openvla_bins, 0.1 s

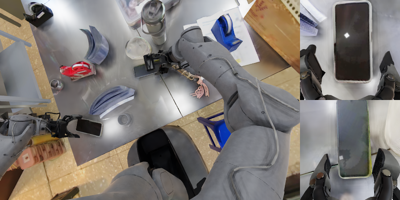R 25 -174 680, -55 13 82, -22 -98 1, 78. L -388 150 731, 83 11 54, -16 99 4, 102. Camera 682, -21 -7 -97

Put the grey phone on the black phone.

127 128 129 128 128 127 163 128 128 128 128 128 128 212
